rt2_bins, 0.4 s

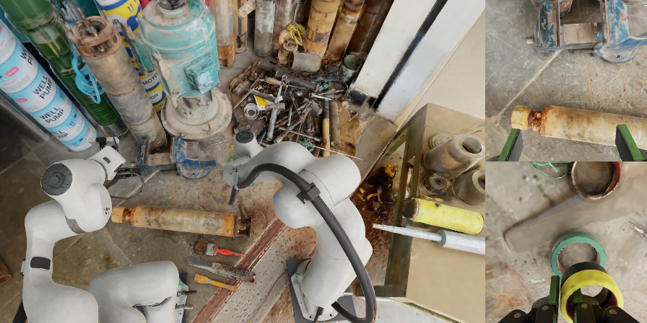R 460 -63 63, -1 0 -100, 9 -100 0, 10. L 351 365 403, 48 0 -87, 0 -100 -1, 85. Camera -85 -25 1213, 48 -2 -88, -8 -100 -2

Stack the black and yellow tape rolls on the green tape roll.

0 128 128 121 128 128 128 254 128 128 128 128 128 128 0
